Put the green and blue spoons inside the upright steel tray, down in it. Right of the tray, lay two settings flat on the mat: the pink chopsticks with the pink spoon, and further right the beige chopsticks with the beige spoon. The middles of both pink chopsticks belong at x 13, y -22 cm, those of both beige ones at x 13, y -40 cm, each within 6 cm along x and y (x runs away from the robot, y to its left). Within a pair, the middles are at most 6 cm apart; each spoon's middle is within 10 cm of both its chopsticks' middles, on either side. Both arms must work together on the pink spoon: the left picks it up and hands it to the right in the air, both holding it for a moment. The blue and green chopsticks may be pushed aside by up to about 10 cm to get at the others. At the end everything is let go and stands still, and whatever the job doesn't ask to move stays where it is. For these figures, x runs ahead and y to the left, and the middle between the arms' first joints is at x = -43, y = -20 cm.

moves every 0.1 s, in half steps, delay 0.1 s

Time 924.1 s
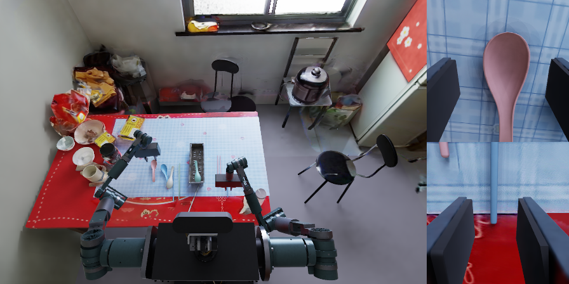C557 R514816370500600501600500499023e558785310 L392816420500600500599500511050e360757343

R500582502498504500500e551514502
R506544499e528508501
R504510500
hold
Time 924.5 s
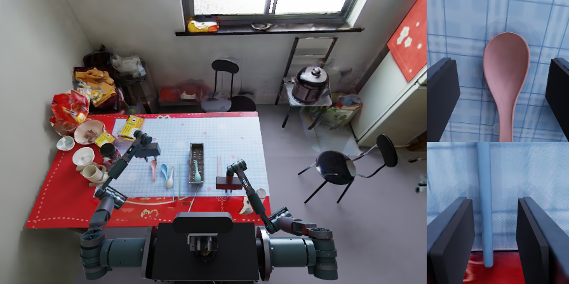C557 R515828371500600500600500496023e565788311 L392816420500600500599500511050e360757343

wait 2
R498500498
R496500498
R494500501
R494500501e516496514
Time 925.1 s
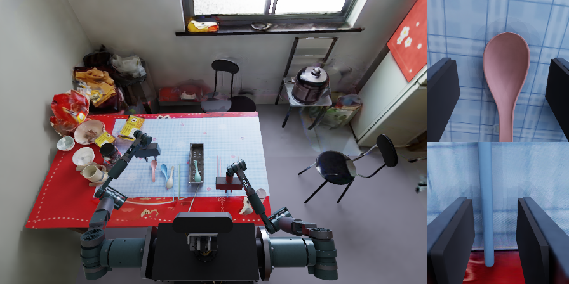C557 R514828371500600500600500496023e565787311 L392816420500600500599500511050e360757343

R496500500e520496518
hold
R500502500
R500504500
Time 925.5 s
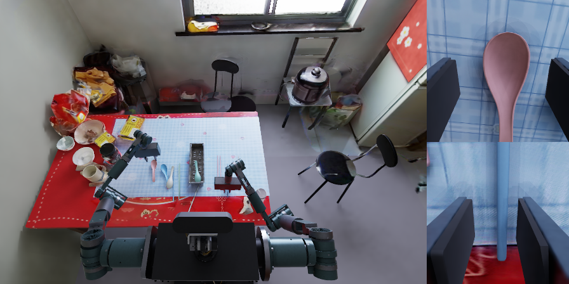C557 R512827370499600500600501497023e567787313 L392816420500600500599500511050e360757343

R500504500
R500504500e518498512
R500506500e520498514
R502506502
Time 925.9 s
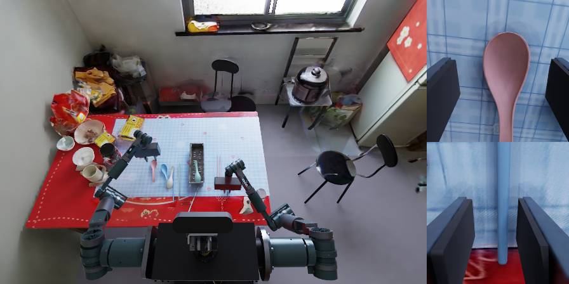C557 R513828371499600500600501496023e568787314 L392816420500600500599500511050e360757343

R500504500
R500504500
R500506500
R500506500e515498510
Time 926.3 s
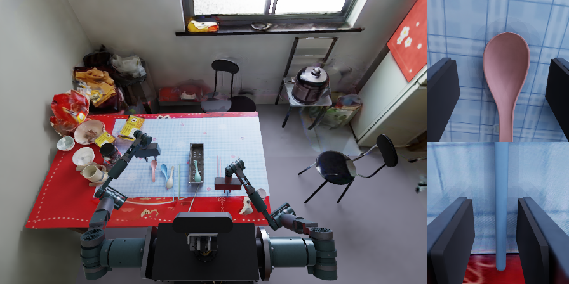C557 R513829371499600500600501497023e569787315 L392816420500600500599500511050e360757343

R500504500e518496512
R502504502
R500506500
R500506500
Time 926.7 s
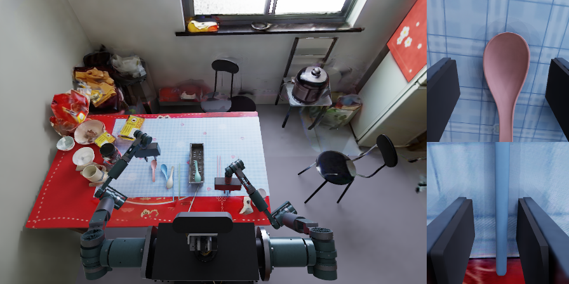C557 R513830371499600500600501497023e571786316 L392816420500600500599500511050e360757343

R500500500
R500500500
hold
hold
R500500500500500500483
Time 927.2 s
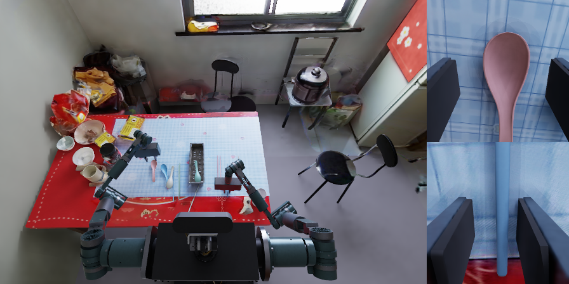C557 R513830371499600500600501496023e571786316 L392816420500600500599500511050e360757343

R500500500500500500483
hold
hold
hold
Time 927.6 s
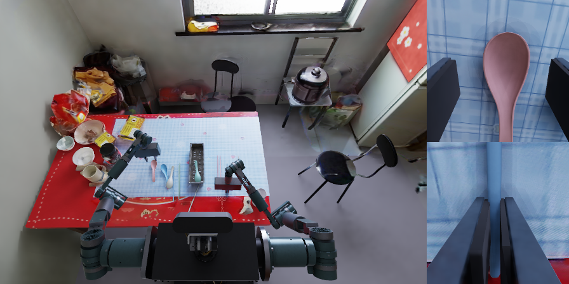C557 R513830371499600500600501496005e571786316 L392816420500600500599500511050e360757343

hold
R500476500
R500450500
R482446502500496516500
R466454500500490532500
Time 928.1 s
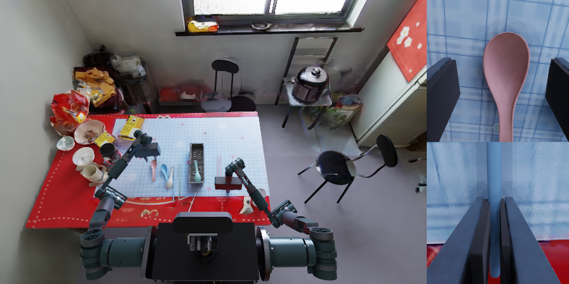C557 R513825370498600499600502497004e571786317 L392816420500600500599500511050e360757343

R458456499500490536500
R451458496498490536500e507504495
R471476497498494520500e508500501
R498494502
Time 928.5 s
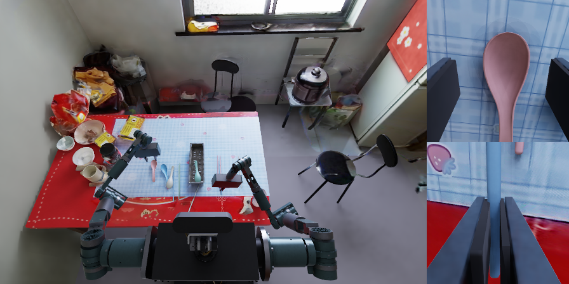C557 R503815369473596497596527505004e572786316 L392816420500600500599500511050e360757343

hold
hold
R484500502e494498503
R442500503501498506500e481488512
R394500504499494512500e467476524
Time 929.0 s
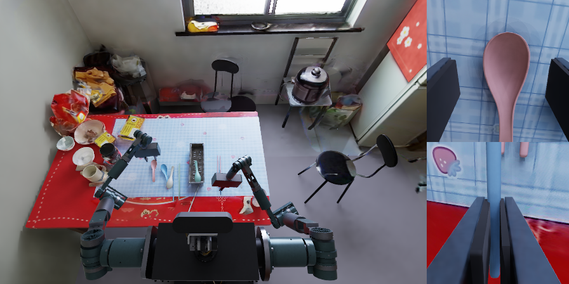C557 R500815370472596497596528505004e571785317 L392816420500600500599500511050e360757343

R353496497500492516500e450464534
R336496489500492516500e442454537
R335500481500494514500e438448537
R351504479499496510500e440444535
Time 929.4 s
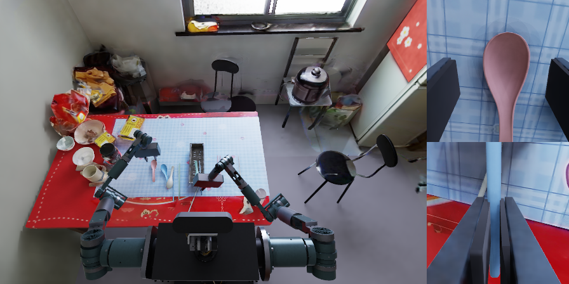C557 R469815370461592496592539509004e561778323 L392816420500600500599500511050e360757343

R379506478501498506500e445448529
R410506484e458458519
R448504490500500502500e473474511
R481500496e493490505
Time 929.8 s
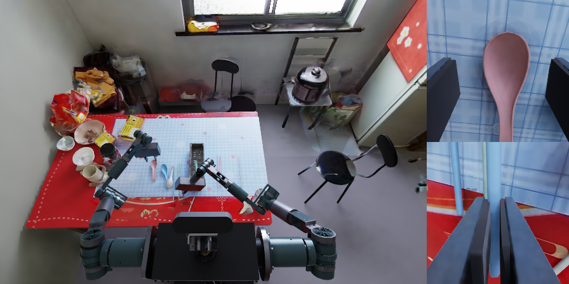C557 R446816366456590496589544510004e551769329 L392816420500600500599500511050e360757343

hold
hold
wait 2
R500512500
R500524500
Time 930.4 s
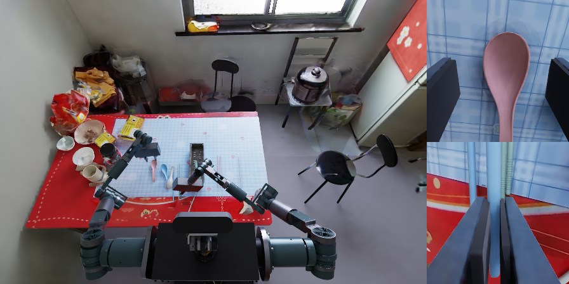C557 R444816365455589495589545510004e550768329 L392816420500600500599500511050e360757343

R500528500
R500530500e511496511
R500528498e514494513
R504528502
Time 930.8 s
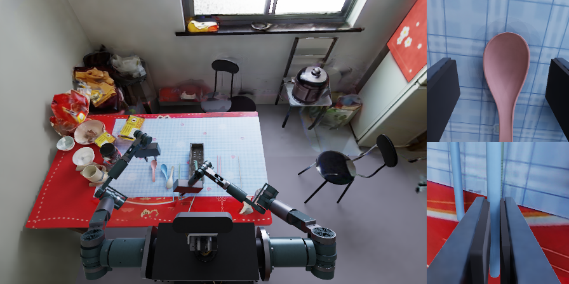C557 R444822365456589495589545510004e551768329 L392816420500600500599500511050e360757343

R502524500
R500516500
R500510500
R500506500500500500509e507494509
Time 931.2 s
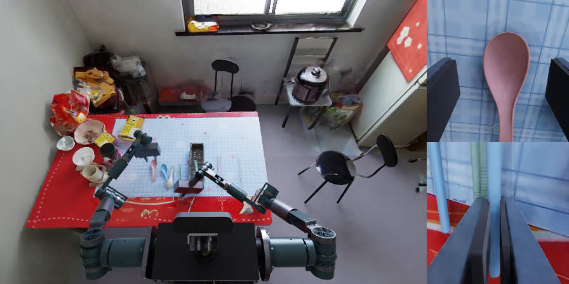C557 R444826365456590496589545510004e552768330 L392816420500600500599500511050e360757343

R500502498500500500509e507494511
hold
hold
hold
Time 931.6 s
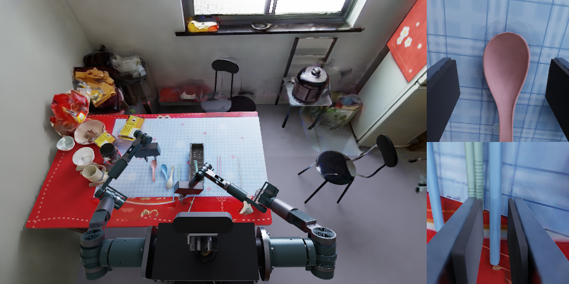C557 R444827365456590495589544510013e553768331 L392816420500600500599500511050e360757343

hold
R500474500
R500450500
R523436505515498490540
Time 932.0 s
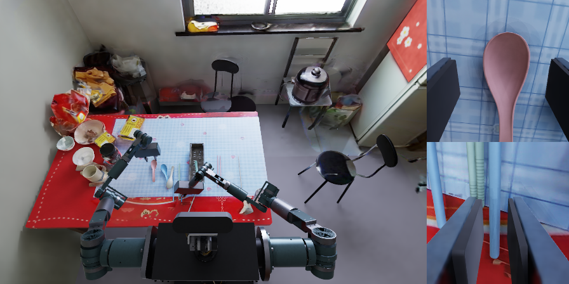C557 R444824364457590495589544510013e553767332 L392816420500600500599500511050e360757343

R550432510528496481540
R568430512532496478540e540468546
R578430513532498478527e544462549
R548460511519498488512
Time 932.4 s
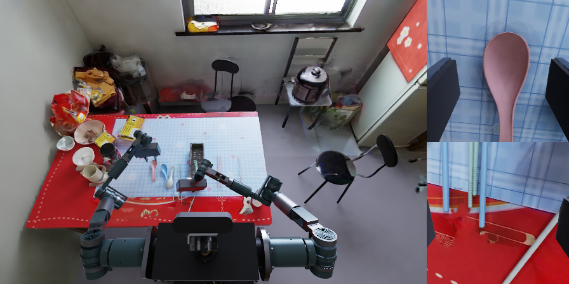C557 R455809366468594511594530517073e558763338 L392816420500600500599500511050e360757343

R510488503
hold
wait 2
R514492502504498496500e506498503
R552472510511496491500e525498511
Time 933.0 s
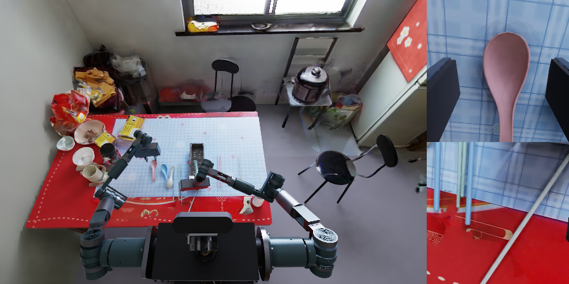C557 R459805367471595516595525520080e562760341 L392816420500600500599500511050e360757343

R593448517520496486500e548498519
R623432520528498481500e563494523
R631428517528498481500e565492523
R616436511524500483500e558492517
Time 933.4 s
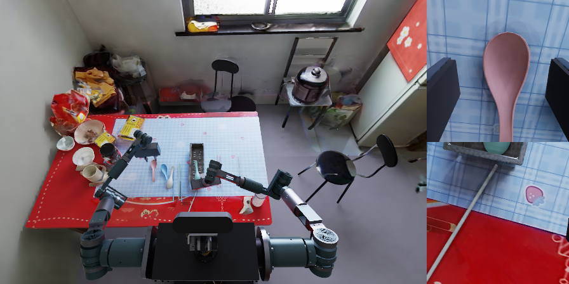C557 R480795369483594530596509525080e570759345 L392816420500600500599500511050e360757343

R575458507517502488500e538492512
R529484503507500495500e515496504
R506498501
hold
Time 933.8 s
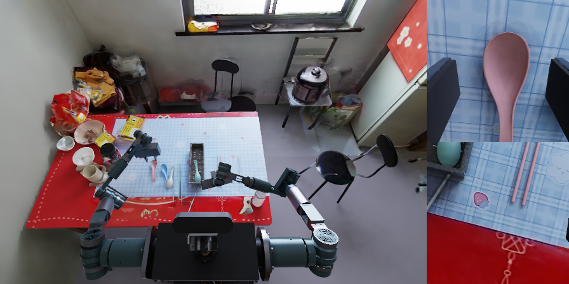C557 R494788371490592539597500525080e577758347 L392816420500600500599500511050e360757343

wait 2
L502510496
L505522493500498500500
L505528491
L505528491
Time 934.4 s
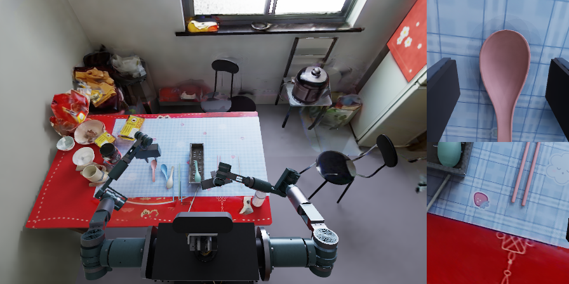C557 R494788371490591539597500525080e577758347 L393819419500600500599500511050e360758342

L505522491500498500500
L502522496
L500526500
L500528500
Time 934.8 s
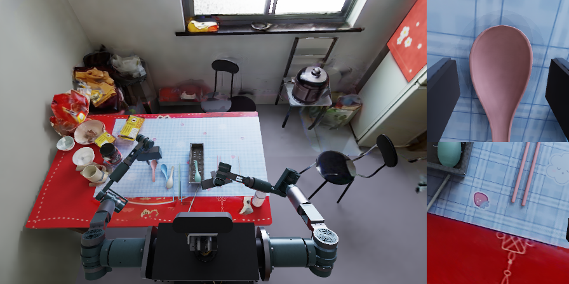C557 R494788371490591539597500525080e577758347 L394824419500600500599500512050e360761341

L500528498
L500518498
L502510498
L502508500
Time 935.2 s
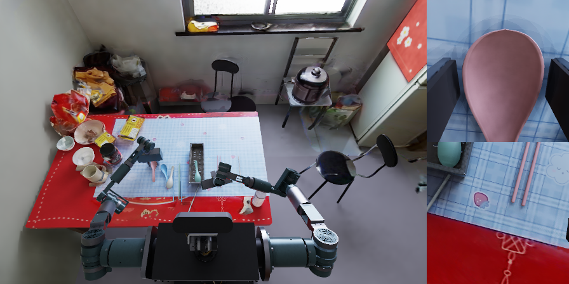C557 R494788371490591539597500525080e577758347 L394828418500600500599500512050e360762340

L500506500500500500495
L500502500500500500495
L500500500500500500492
L500500500500500500492
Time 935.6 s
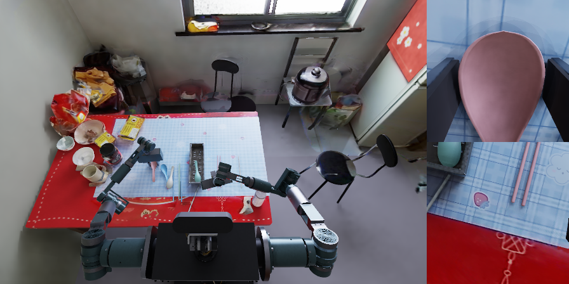C557 R494788371490591539597500525080e577758347 L394829418500600500599500512045e361762340

L500500500500500500492
L500500500500500500492
L500500500500500500492
L500500500500500500495
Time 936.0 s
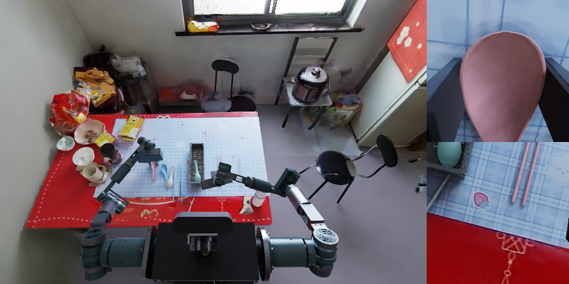C557 R494788371490591539597500525080e577758347 L394829418500600500599500512039e361762340

L500500500500500500495
L500474500500500500506
L500450500
L518446498500492500500
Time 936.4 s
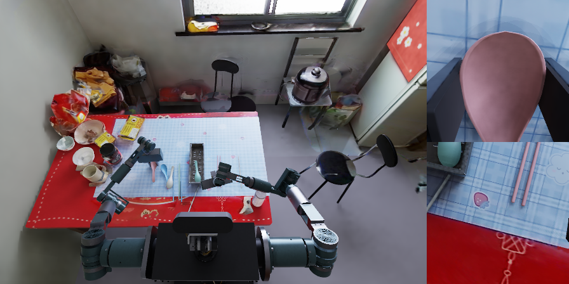C557 R494788371490591539597500525080e577758347 L394827418500600499599500512038e361762341

L530452495500486500500
L543454493500484500500
L551454490500484500500
L532474494502492498500
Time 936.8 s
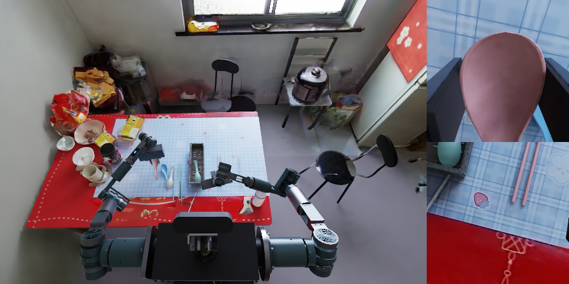C557 R494788371490591539597500525080e577758347 L400816416499600498597501522038e363760343

L510494501
hold
hold
hold
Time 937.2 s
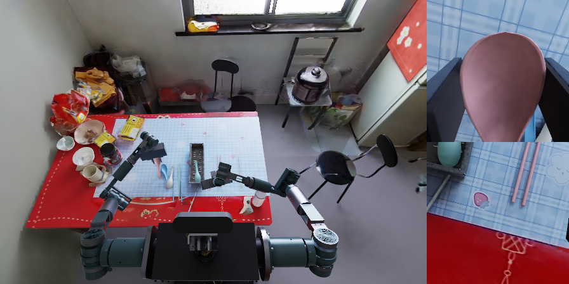C557 R494788371490591539597500525080e577758347 L403814416500600500597500525039e365760344

hold
L520502498e513500505
L576508493496500498500e544502515
L645510485494500497500e586500528
L702504472e621496532
L735492459498502498500e642486530
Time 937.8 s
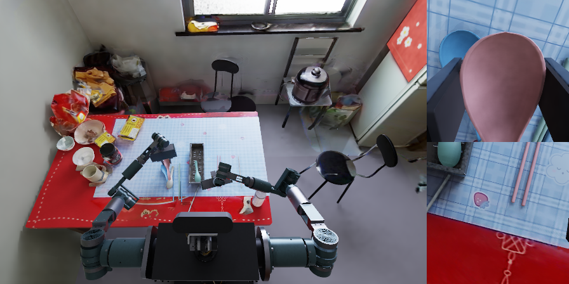C557 R494788371490591539597500525080e577758347 L424816413501600497597500525039e377760347

L743478444e656474524
L730464437502502502500e652464512
L700458437504502504500e637460502
L653460444506502501500e606464496
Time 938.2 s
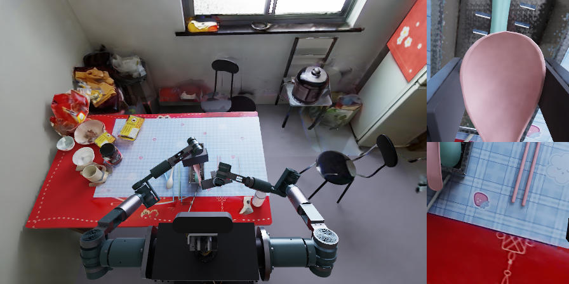C557 R494788371490591539597500525080e577758347 L472811402500600497597501525039e406755351

L590472463e560478495
L533488486e524490497
L506498497
hold
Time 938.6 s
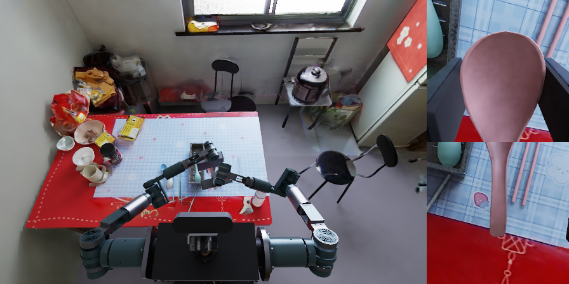C557 R494788371490591539597500525080e577759347 L488806396500600499597500524039e419751350

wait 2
R498498500e495514491
Re483536472
R500502498e480542468
R500502496e490524481
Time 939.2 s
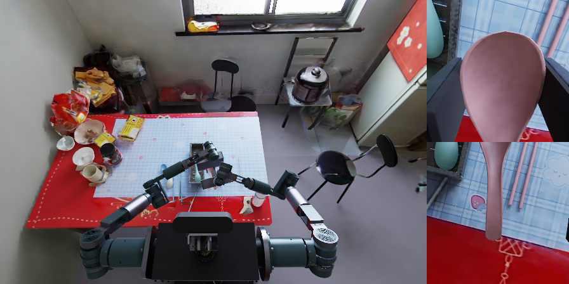C557 R494788372490591540597499525080e576761344 L488806396500600499597500524039e419751350

hold
hold
hold
hold
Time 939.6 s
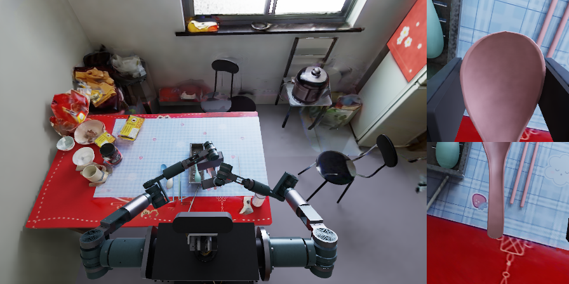C557 R494788371490591540597500525080e575763343 L488806396500600499597500524039e419751350

hold
hold
hold
R492530517e500518486
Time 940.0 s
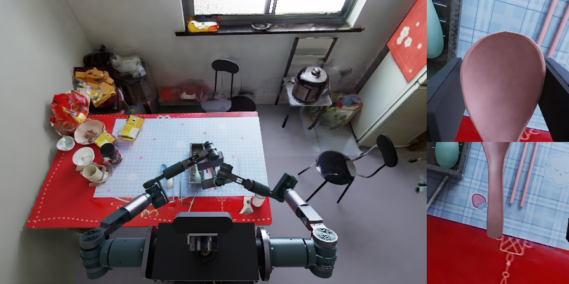C557 R494788371490591540597500525080e575765342 L488806396500600499597500524039e419751350

R481590544e502546462
R485608542e503552453
R498560514e503528473
R500514500
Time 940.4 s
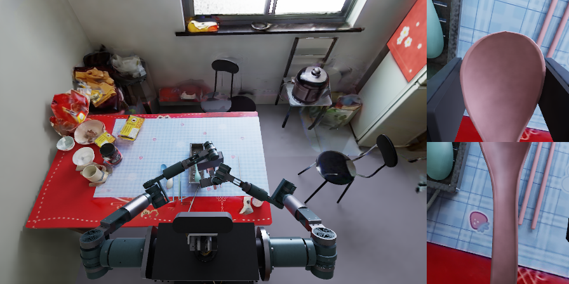C557 R491802378490591540597500525080e575771336 L488806396500600499597500524039e419751350

hold
hold
hold
R500500500500500500460
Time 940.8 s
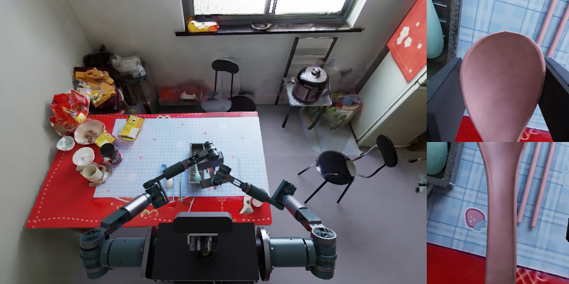C557 R491804378490591539597499525080e575772335 L488806396500600499597500524039e419751350

R500500500500500500460
R500500500500500500460
R500500500500500500466
R500500500500500500481
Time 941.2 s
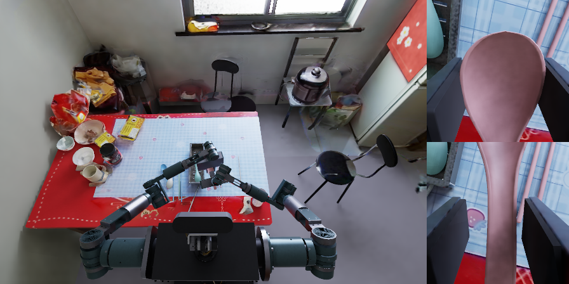C557 R492804378491591539597499525023e575772335 L488806396500600499597500524039e419751350

R500500500500500500493
hold
hold
hold
R500500500500500500506
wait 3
L500500500500500500514
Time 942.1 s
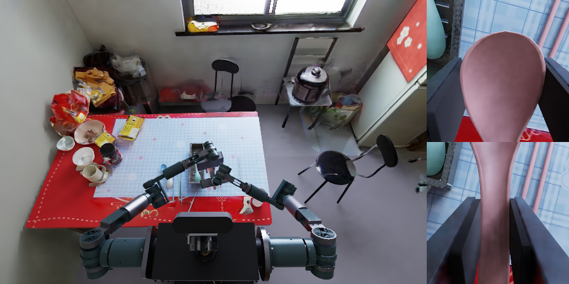C557 R492804378491591540597499525014e575772335 L488806396500600499597500524039e419751350

L500500500500500500514
L500500500500502500505
hold
hold
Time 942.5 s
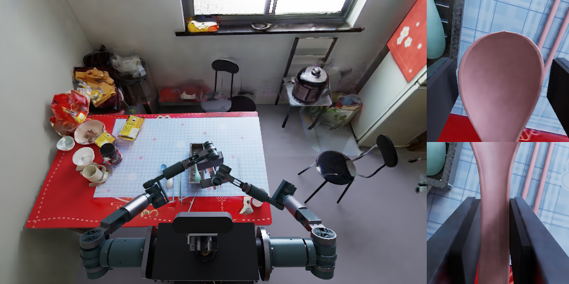C557 R492804378491591540597499525014e575772335 L488806396500600499597500525052e418751350

hold
L498472504
L499444508
L475424511502500500495
L449416508502500500495
L426420509500500500492
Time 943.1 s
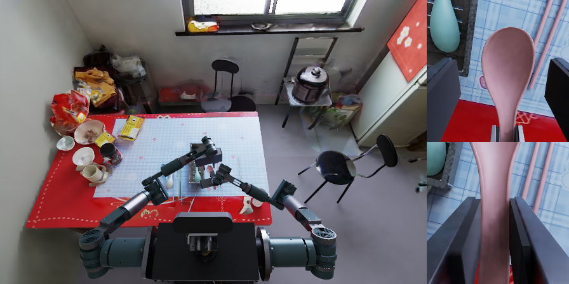C557 R492804378491591540597499525014e575772335 L484794397500600499597500524049e416747353

L416422508500500500492e429476526
L412426508502498500492e424474525
L407426511502498500492
L446458506500500500492
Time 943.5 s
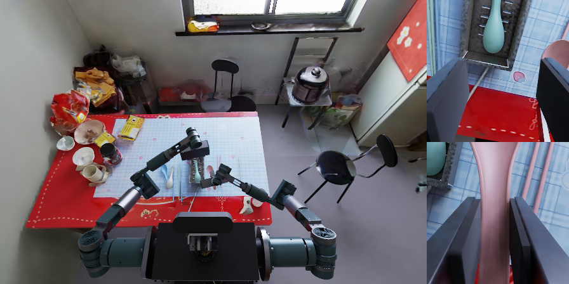C557 R492804378491591540597499525014e575772335 L467778398500600499597500524038e404743357

L486488504502500500492
L502500498500500500492
L500500498500500500492
L500500500500500500492
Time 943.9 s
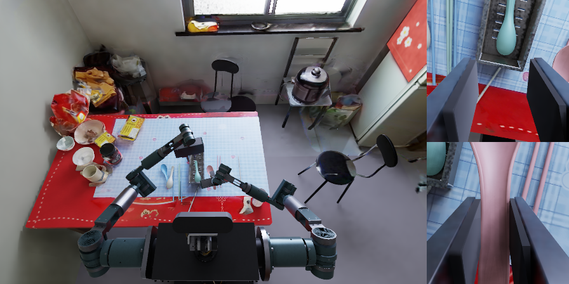C557 R492804378491591540597499525014e575772335 L462774399500600500597500524027e400742358

L500500500500500500492
L500500500500500500494
hold
hold
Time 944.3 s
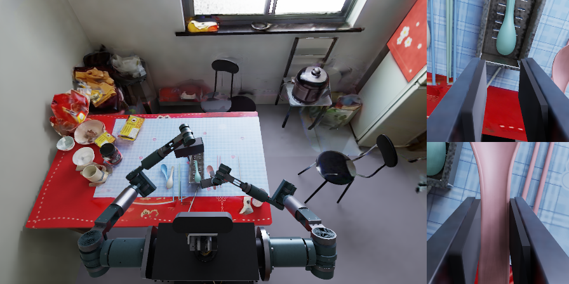C557 R492804378491591540597499525014e575772335 L462774399500600500597500524018e400742358

hold
R497508512500504502500e496500498
R489526542500512502500e484500498
R486550570498522500500e469496496
R485566582498528500500e461494494
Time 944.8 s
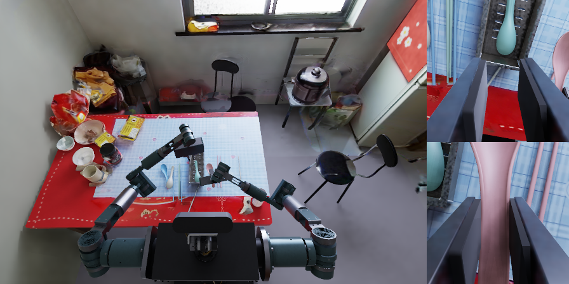C557 R490807385492591540598500519014e573771335 L462774399500600500597500524017e400742358

R491574578500526500500e461494494
R499568559500520498500e467496494
R502546534498512498500e477496497
R499518512e490498499
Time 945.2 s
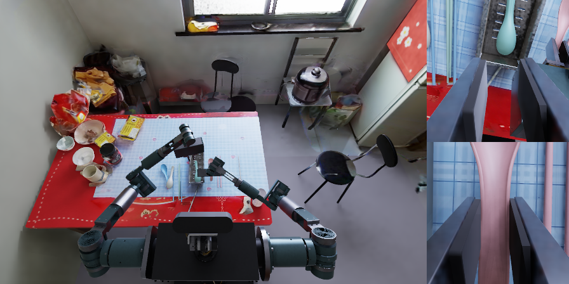C557 R489821399499591541600500502014e566770334 L462774399500600500597500524017e400742358

hold
hold
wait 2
R500512500
R500524500
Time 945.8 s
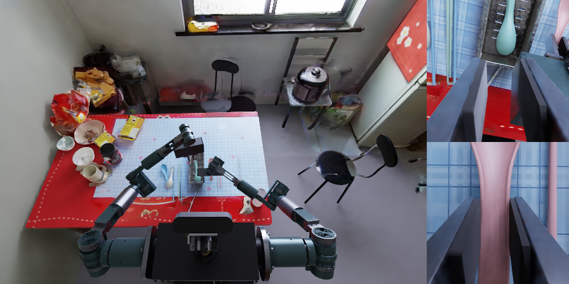C557 R488823400500591541600500501014e565770334 L462774399500600500597500524017e400742358

R502518498
R502510498
R500508500
R500504500500500500514e505492509
